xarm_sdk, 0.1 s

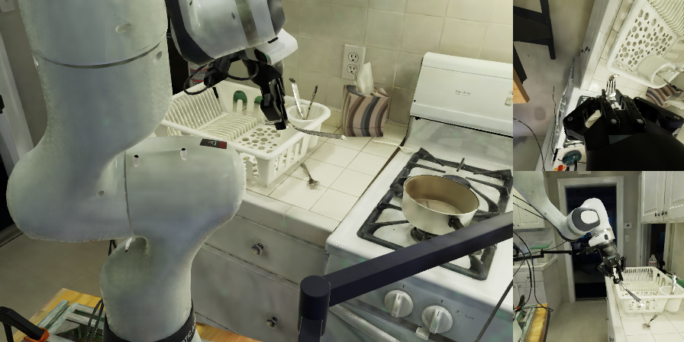R 488 -46 218, 23 -21 -95, 97 15 21, 24. Camera -368 -266 628, 81 26 -52, 30 -95 0
arm.set_servo_cartesian([487.5, -46.3, 218.2, 167.7, 13.8, 95.7])
arm.set_gripper_position(243)

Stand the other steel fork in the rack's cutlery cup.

arm.set_servo_cartesian([520.6, -48.7, 246.2, 165.6, 5.4, 86.0])
arm.set_gripper_position(0)
